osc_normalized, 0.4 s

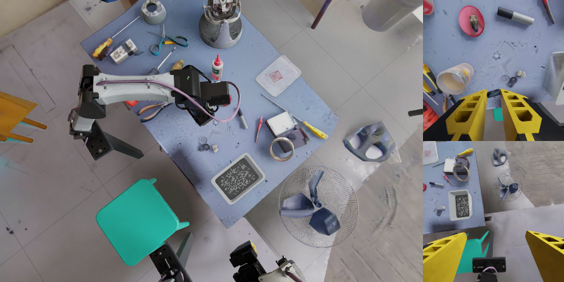R 278 -356 304, 47 0 -88, 0 -100 0, 94. L 391 87 124, 10 -6 -99, 2 -100 6, 20. Camera 279 -132 903, 11 16 -98, 83 -56 0

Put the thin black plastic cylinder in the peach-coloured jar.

[0.000, 0.000, 0.000, 0.000, 0.000, 0.000, -1.00, -0.005, 0.236, 0.023, 0.062, -0.005, -0.420, 0.67]
